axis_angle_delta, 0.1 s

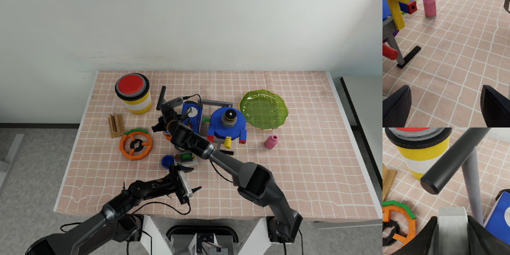R 392 159 221, 68 35 -64, 45 -89 -1, 25. L 150 44 171, 32 -80 -51, -93 -37 0, 67. Camera -42 36 947, 47 2 -88, 1 -100 -2

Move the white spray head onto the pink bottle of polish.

right position: -0.4 -0.3 0.4; rotation: -0.11 -0.82 -0.56 0.3; gripper: 0.0
left position: 0.3 0.3 -0.4; rotation: 0.83 -0.03 0.56 1.1; gripper: 6.7
